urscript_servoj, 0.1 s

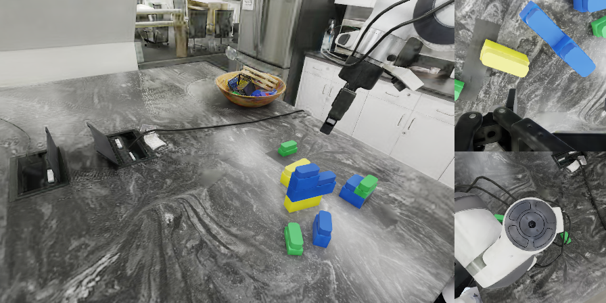R joints 5 -27 -9 -140 10 123 -14, 453 7 216, 19 21 -96, -9 98 20, 88. Camera 379 578 497, 43 -70 -57, -83 -55 5
servoj([0.0884, -0.4773, -0.1613, -2.4383, 0.1803, 2.1460, -0.2413])
rq_move(0)

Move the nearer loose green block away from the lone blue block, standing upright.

servoj([0.0850, -0.4863, -0.1317, -2.4584, 0.1732, 2.1671, -0.1835])
rq_move(109)
